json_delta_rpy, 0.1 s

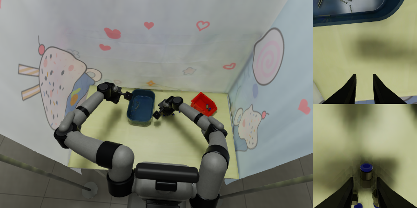R 492 -7 20, 0 -1 -100, 67 74 -1, 31. L 478 309 153, 1 0 -100, -99 13 -1, 22. Camera -100 34 1182, 49 2 -87, 8 -100 2

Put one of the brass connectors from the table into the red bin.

{"right": {"position": {"x": 0.6, "y": -0.7, "z": -3.4}}}
